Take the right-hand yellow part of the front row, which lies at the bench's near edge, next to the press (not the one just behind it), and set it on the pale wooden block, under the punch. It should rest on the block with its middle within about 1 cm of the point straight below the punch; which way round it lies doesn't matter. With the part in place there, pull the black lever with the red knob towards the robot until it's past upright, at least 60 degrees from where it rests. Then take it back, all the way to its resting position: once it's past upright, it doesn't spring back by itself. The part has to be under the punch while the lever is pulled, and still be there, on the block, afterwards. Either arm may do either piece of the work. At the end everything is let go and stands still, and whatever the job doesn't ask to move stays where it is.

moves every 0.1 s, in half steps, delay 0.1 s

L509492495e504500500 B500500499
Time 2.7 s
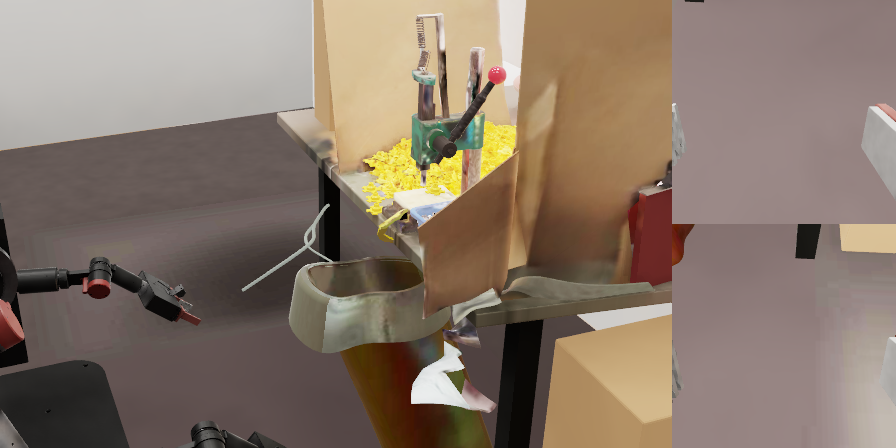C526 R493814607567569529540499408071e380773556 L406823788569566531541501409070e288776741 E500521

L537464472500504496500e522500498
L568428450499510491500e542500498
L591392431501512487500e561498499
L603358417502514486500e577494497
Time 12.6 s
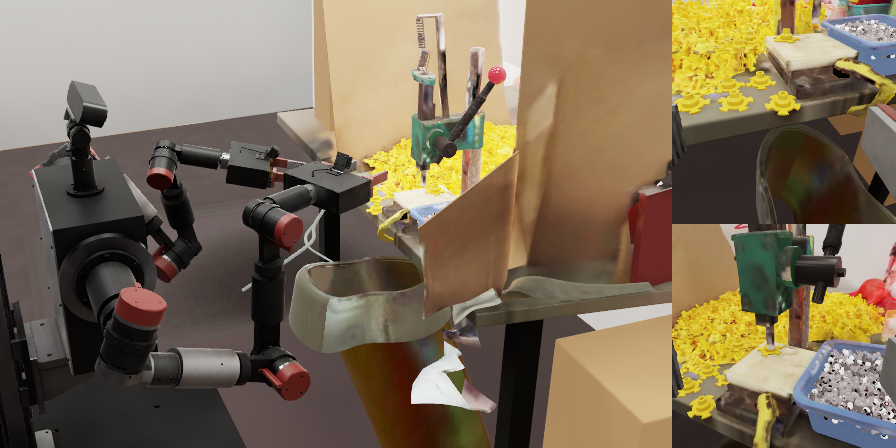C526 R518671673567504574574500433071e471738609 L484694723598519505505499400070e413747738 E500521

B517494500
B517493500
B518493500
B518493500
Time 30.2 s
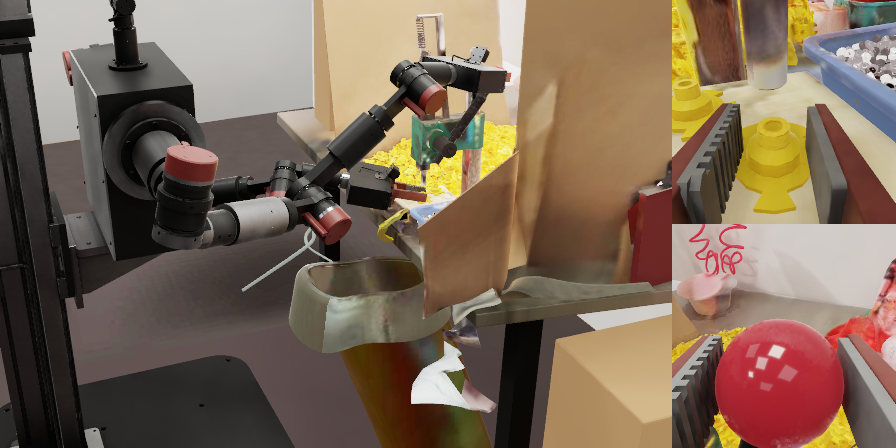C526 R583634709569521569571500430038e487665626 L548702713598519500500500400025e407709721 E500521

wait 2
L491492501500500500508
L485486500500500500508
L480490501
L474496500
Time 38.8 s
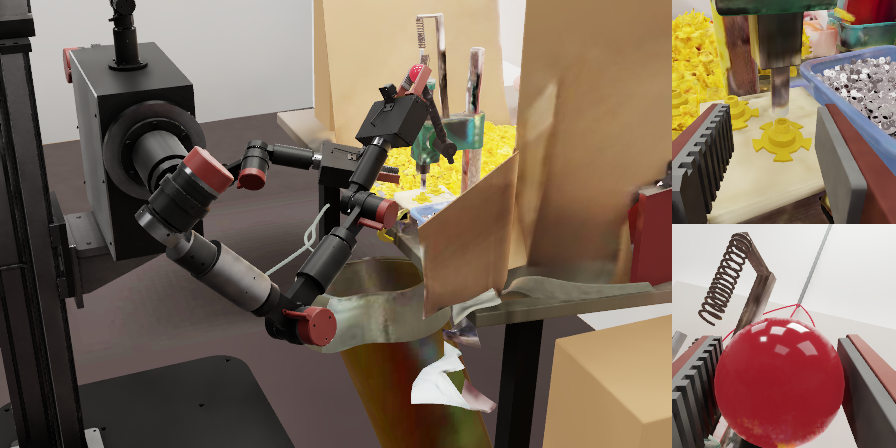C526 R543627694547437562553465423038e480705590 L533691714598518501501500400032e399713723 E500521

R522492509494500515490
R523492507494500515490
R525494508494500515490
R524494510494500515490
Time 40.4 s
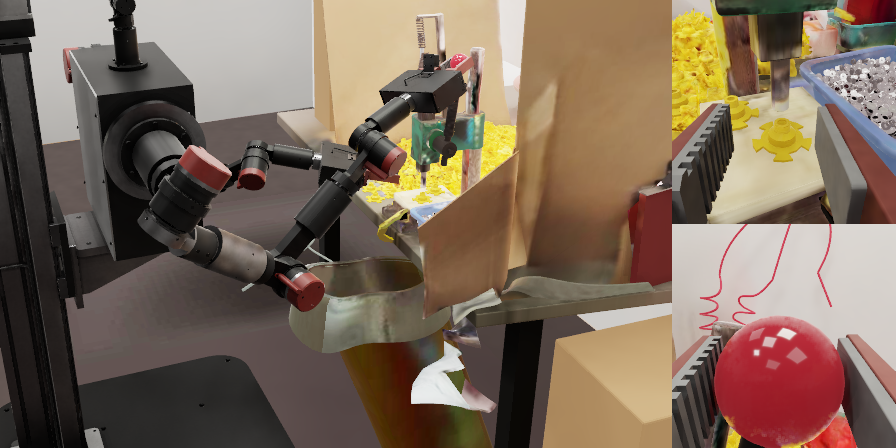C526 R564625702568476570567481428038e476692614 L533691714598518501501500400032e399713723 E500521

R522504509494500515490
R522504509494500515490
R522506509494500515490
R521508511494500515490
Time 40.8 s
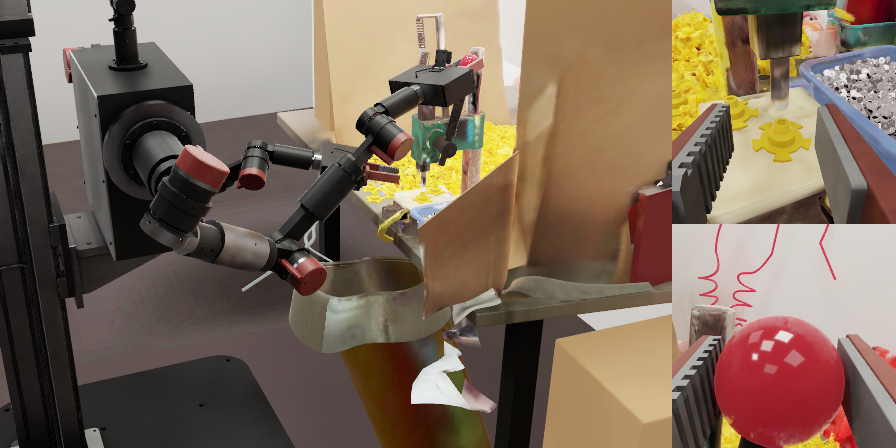C526 R569627704570488570569486429038e477686619 L533691714598518501501500400032e399713723 E500521

R522508509494500515490
R522508509494500515490
R520508508494500515490
R511504505497500507490
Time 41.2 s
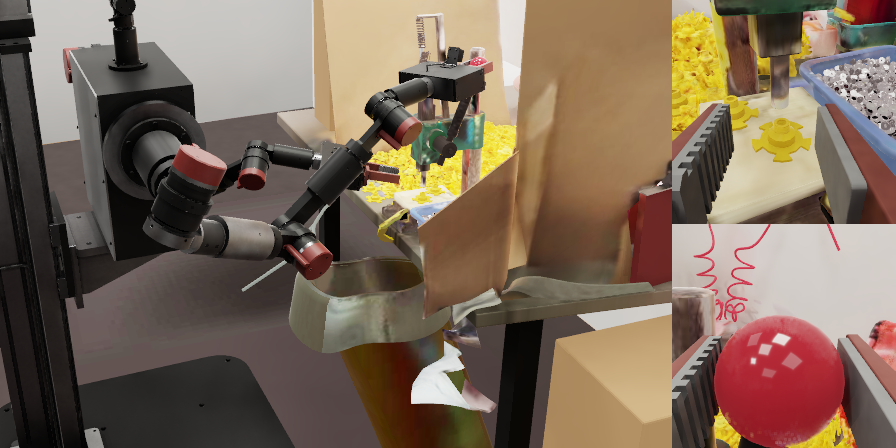C526 R574629706571499570570491429038e480680622 L533691714598518501501500400032e399713723 E500521

R511504505497500507490
R515508506495500511490
R513506505496500509490
R511506505497500507490
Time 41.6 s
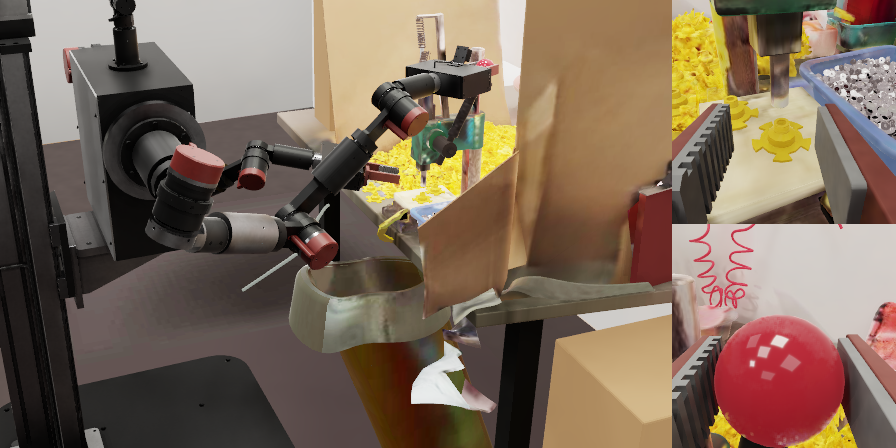C526 R577630707571505570571494429038e482676624 L533691714598518500501500400032e399713723 E500521

R511506505497500507490
R510506506495500507490
R509506506495500507490
R507504503498500506490
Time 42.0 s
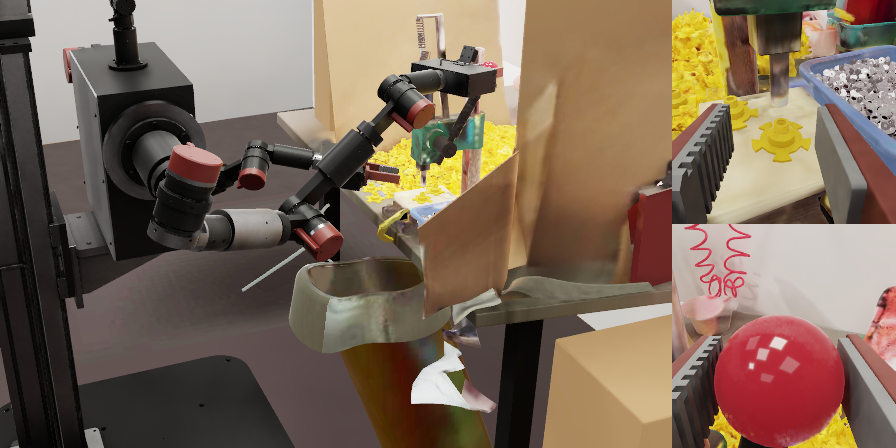C526 R579632708570511570571497429038e484672624 L533691714598518500500500400032e399713723 E500521

R507504503498500506490
R507506503496500505490
R506504502497500503490
R506504502498500504490
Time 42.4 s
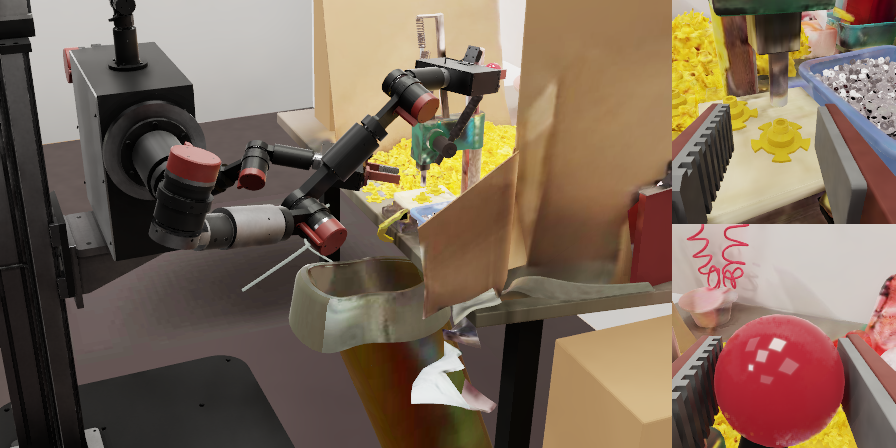C526 R581633708570515570571498429038e486670625 L533691714598518500500500400032e400713723 E500521

R506504502498500506490
R506504502
R506506502497498503490
R506506502496498505490
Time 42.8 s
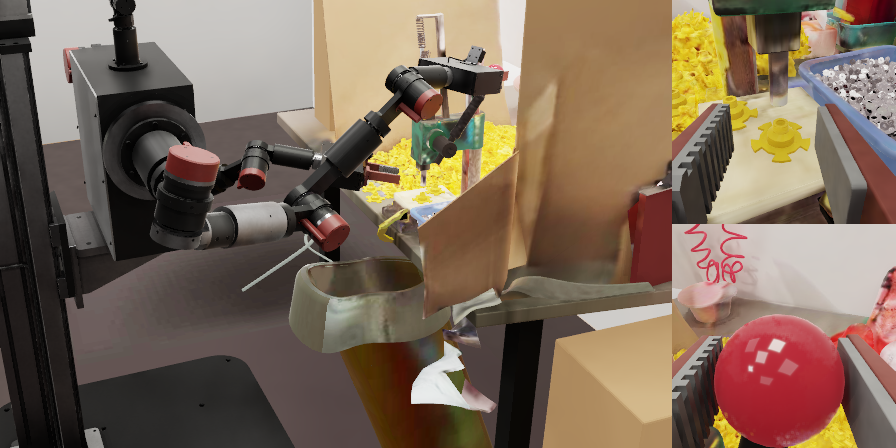C526 R582634709569518570571500429038e487668625 L533691714598518500500500400032e400713723 E500521

R506502502496500505490
R506506502
R506506502498500504490
R506504502
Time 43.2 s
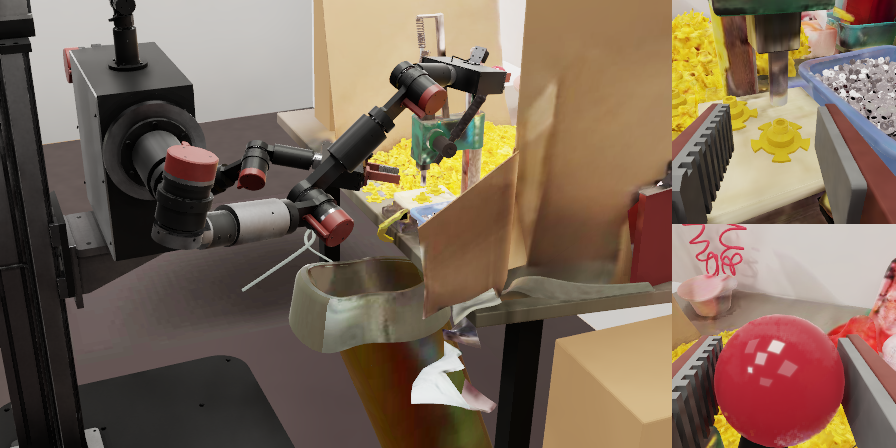C526 R583634709569521570571501430038e488666625 L534691713598518500500500400032e400713723 E500521

hold
hold
hold
hold
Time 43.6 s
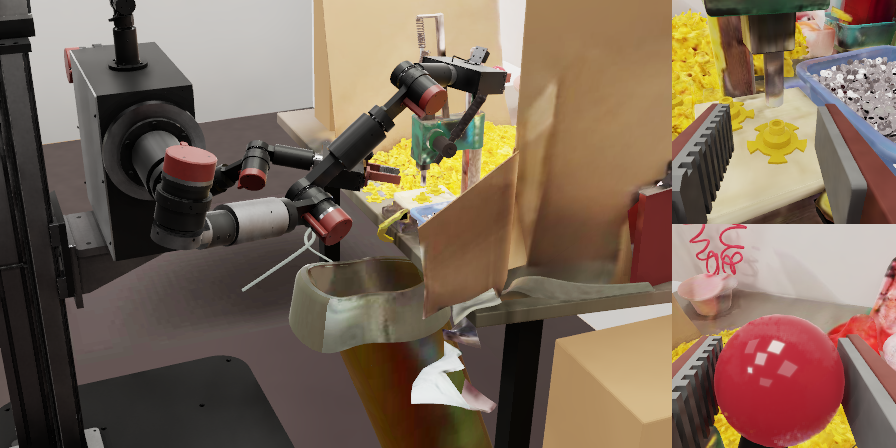C526 R583634709569521570571501430038e488665625 L534691713598518500500500400032e400713723 E500521

R500502500500500500515
R501502498500500500515
R501502498500500500508
hold
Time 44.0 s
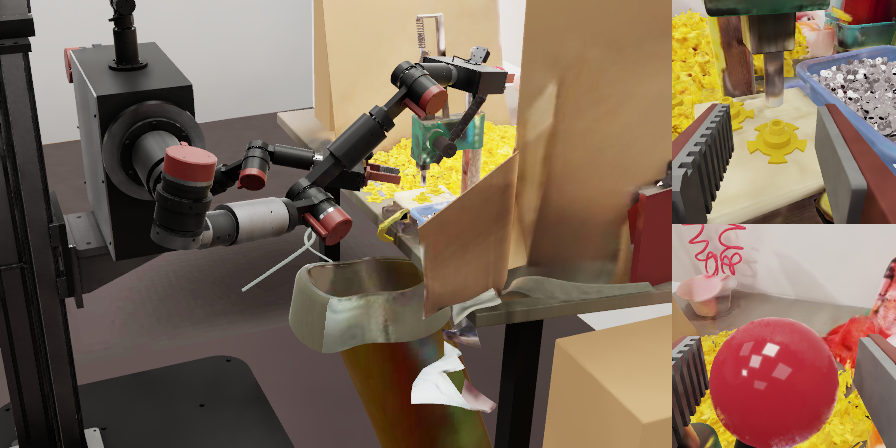C526 R583634709569521569571501429052e488665625 L534691713598518500500500400032e400713723 E500521

hold
hold
R492496493500500500514
R484494485500500500514
R490496492500500500506
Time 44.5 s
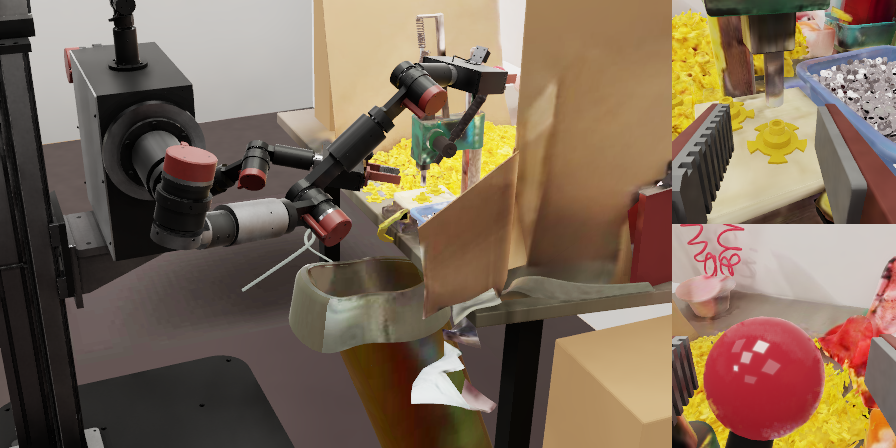C526 R582634706569521569571501429066e487666625 L534691713598518500500500400032e400713723 E500521

R492496493
R487494488
R489494489
R487490488
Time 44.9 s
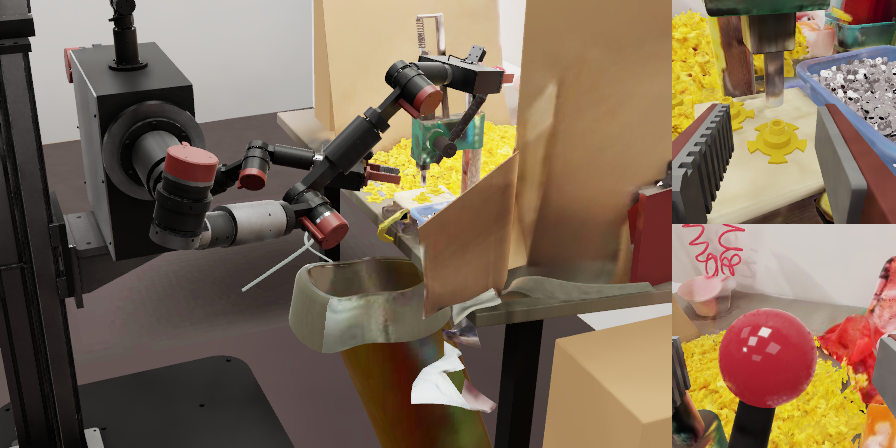C526 R580632705569521569571501429066e486667625 L534691713598518500500500400032e400713723 E500521

R484486485
R484484485e507504494
R486484488e509502493
R486484486
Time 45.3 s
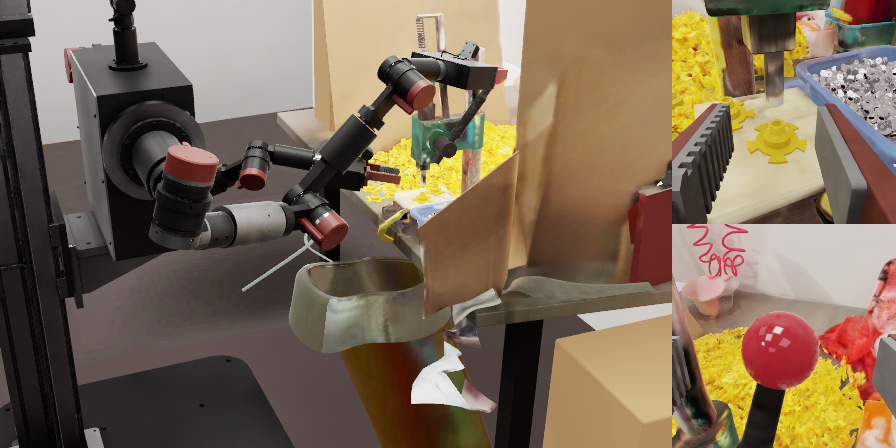C526 R577630702569521569571501429066e486668625 L534691713598518500500500400032e400713723 E500521

R486482486
R492488493
hold
hold
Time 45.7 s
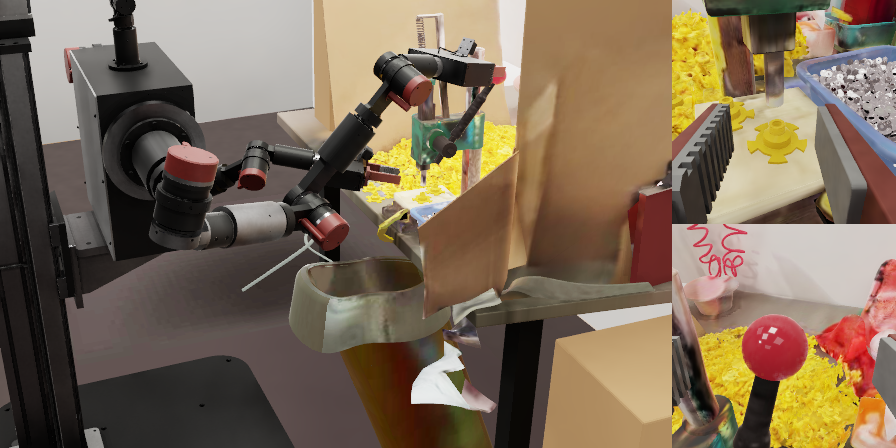C526 R575628700569521569571501429066e486668625 L534691713598518500500500400032e400713723 E500521

hold
hold
hold
hold
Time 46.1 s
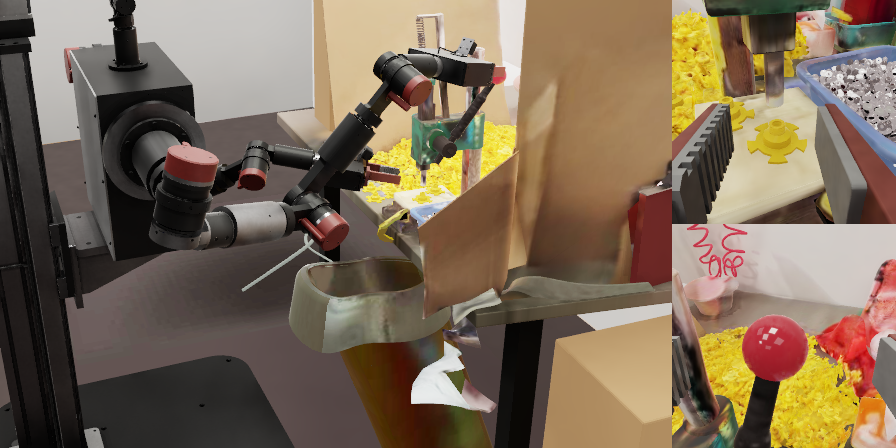C526 R575628700569521569571501429066e486668625 L534691713598518500500500400032e400713723 E500521

hold
hold
hold
hold
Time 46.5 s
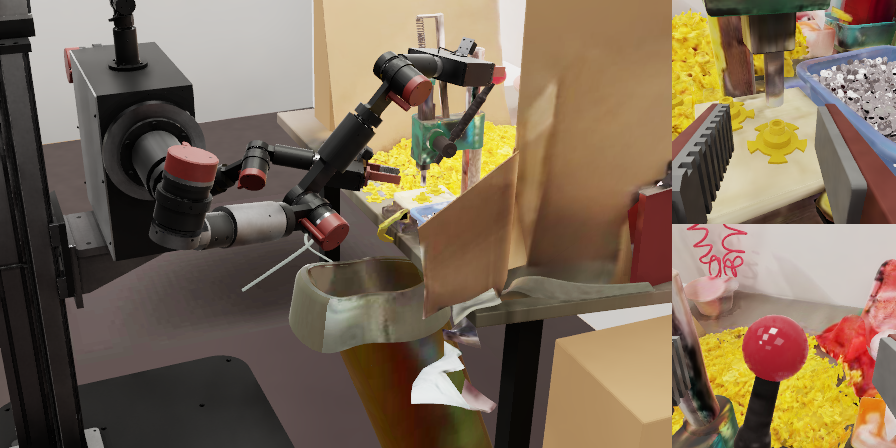C526 R575628700569521569571501429066e486668625 L534691713598518500500500400032e400713723 E500521

hold
hold
hold
hold
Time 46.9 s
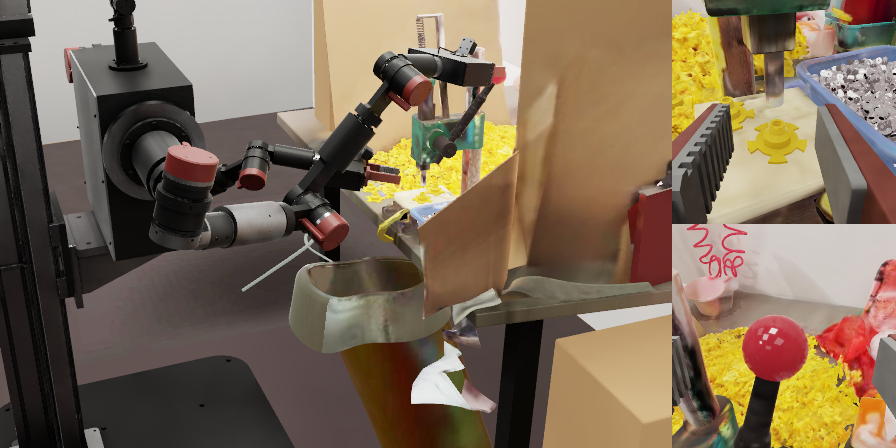C526 R575628700569521569571501429066e486668625 L534691713598518500500500400032e400713723 E500521

done
